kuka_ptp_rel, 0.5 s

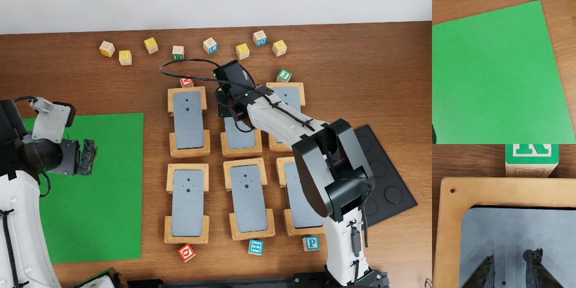R joints 27 125 86 -21 12 21, 478 -40 47, 52 4 -85, 5 -100 -2, 16. L joints 22 75 67 -58 17 31, 295 319 210, 47 -10 -87, -20 -98 1, 99. Camera 17 32 916, 36 -2 -93, -4 -100 0

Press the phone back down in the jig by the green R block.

R: PTP_REL {A1 0.05, A2 2.16, A3 -0.90, A4 -1.91, A5 -0.59, A6 0.14}
R: GRIP(15.6)
L: GRIP(99.8)
